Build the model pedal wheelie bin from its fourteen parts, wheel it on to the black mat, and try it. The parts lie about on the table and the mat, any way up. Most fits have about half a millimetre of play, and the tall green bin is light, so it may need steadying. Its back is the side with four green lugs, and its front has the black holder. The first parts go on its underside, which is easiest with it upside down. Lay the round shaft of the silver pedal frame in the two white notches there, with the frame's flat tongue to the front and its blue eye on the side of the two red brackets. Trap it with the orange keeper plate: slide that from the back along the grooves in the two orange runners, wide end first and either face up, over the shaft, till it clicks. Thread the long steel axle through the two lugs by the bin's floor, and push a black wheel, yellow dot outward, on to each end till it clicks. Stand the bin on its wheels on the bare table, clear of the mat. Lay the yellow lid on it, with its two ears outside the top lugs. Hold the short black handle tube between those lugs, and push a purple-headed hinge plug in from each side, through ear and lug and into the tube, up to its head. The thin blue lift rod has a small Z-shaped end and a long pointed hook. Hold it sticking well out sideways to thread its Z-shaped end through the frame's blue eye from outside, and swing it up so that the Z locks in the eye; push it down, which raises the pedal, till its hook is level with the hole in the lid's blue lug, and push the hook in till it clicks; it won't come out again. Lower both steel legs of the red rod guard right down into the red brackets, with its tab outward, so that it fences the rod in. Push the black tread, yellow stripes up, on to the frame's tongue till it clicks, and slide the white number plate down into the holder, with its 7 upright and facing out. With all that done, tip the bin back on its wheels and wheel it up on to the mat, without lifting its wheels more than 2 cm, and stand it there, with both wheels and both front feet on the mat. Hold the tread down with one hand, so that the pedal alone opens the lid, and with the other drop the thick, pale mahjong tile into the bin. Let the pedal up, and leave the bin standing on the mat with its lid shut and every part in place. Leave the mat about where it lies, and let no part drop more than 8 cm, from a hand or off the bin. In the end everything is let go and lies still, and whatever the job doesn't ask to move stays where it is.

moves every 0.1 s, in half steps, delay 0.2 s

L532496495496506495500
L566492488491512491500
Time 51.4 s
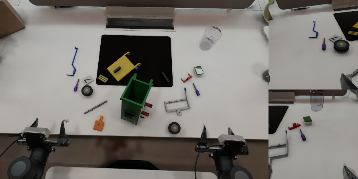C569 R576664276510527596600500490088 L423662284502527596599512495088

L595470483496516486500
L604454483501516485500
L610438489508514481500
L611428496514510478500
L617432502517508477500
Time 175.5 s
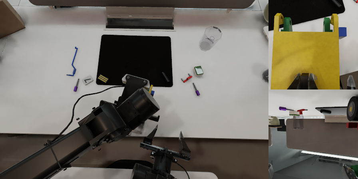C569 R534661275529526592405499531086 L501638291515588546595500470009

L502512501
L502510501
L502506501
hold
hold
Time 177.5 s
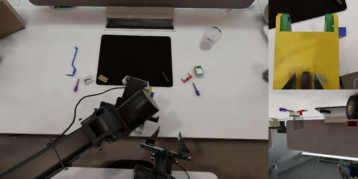C569 R535658271526531591405492530056 L501638290514588545595500470020

R561512476475534550487 L427464522500500500500
R555520482478538549500 L405482547
R546528486480540550500 L390510566501502498509
R540532489482540550500 L394528570505504496509
R532534492484540551500 L401548570507502495505
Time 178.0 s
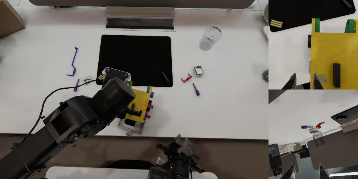C569 R547660266531556577424466556031 L483632296514588545596500472023

R523532494487542550500 L409560569510500494500
R512530499488542552500 L415574566513500493500
R505530503489542551500 L419578563515498492500
R500526509492542553500 L424584557517498493500
R495522513494542554500 L424588552519496494500
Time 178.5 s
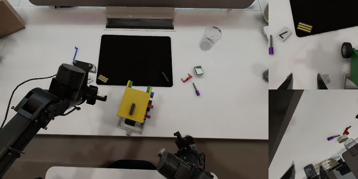C569 R553668265530575559464451579031 L458650310514586549597498475028

R488518523496542554500 L425590542518496496500
R483514532498540554500 L427588538520498497500
R479508543500540555500 L439578529519498499500
R476502553504540556500 L449566523518500501500
R474496565506540557500 L465542518516500500500
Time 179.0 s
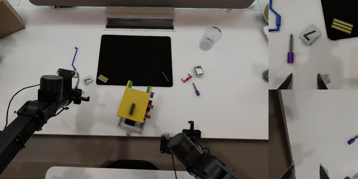C569 R552673269518586548512450586031 L439673317512581557598499481028

R472492573506540557500 L475530514512502499500
R472486590508538557500 L490512510508502498500
R472484599510538558500 L499502506505502498500
R475484614512536558500 L504496505
R475484623511534556500 L504498502
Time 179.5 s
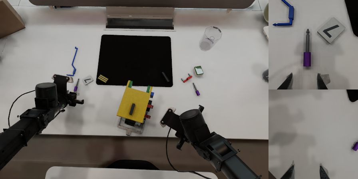C569 R548673287499588548557461573031 L433680319511578562598500482028

R474490629510530553500
R475496632509528550500 L504498502
R473508626507524547500 L504498502
R472516621505520541500
R469520599502514535500
